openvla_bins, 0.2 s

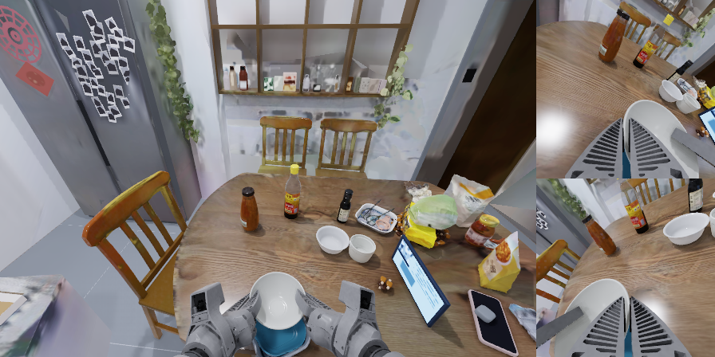R 87 305 563, -34 7 94, 88 37 29, 8. L -35 308 564, 32 7 95, 88 -39 -27, 9. Base. Camera 671, 0 -84 -55

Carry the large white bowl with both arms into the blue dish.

128 135 122 128 128 128 0 128 135 122 128 128 128 0 128 128 128
